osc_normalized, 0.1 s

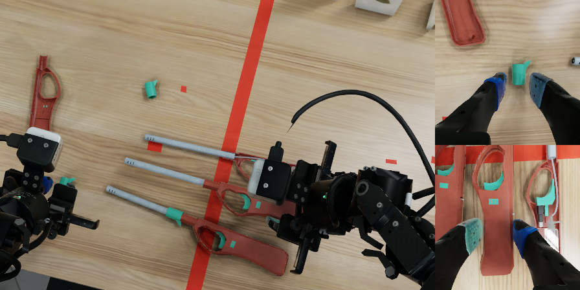R 246 -87 36, 2 50 -87, 100 -5 -1, 29. L 207 204 20, 50 -2 -87, -5 -100 0, 24. Camera 58 -54 902, 28 7 -96, 24 -97 0

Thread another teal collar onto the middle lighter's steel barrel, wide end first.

[0.000, 0.000, 0.000, 0.000, 0.000, 0.000, 0.62, -0.003, 0.006, -0.011, 0.001, 0.004, 0.003, 0.47]
